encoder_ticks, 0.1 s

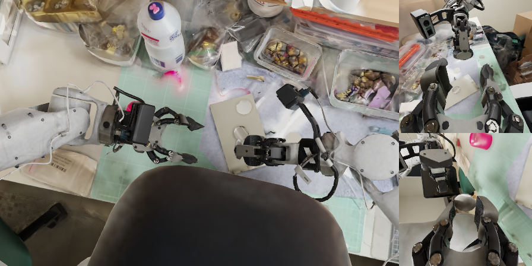R joints -46 -34 26 -102 30 -8 49, 318 -45 173, -6 92 -39, 27 -36 -89, 34. L joints 46 -39 -12 -90 73 -30 47, 310 44 194, 0 -100 2, -98 0 -17, 50. Camera 150 4 1100, 19 4 -98, 20 -98 0
1530,1659,2343,888,2390,1958,2604,34,2573,1605,1907,1024,2875,1708,2582,50

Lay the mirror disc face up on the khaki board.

1579,1649,2323,882,2320,2035,2641,19,2576,1608,1913,1045,2888,1705,2602,50
